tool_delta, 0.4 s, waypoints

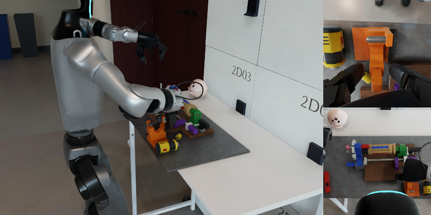R 13 460 896, 1 100 1, -41 -1 91, 36, tips -16 63 128, -17 108 126, -50 44 59. L -32 315 1205, 16 99 2, 98 -17 12, 51, tips 13 53 125, 14 113 132, 46 41 54. Camera 514, 0 40 92, 100 -1 0

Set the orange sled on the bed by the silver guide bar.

R503499503501500499494m500500500 L500500500500500500505t500500500i500500500m500500500
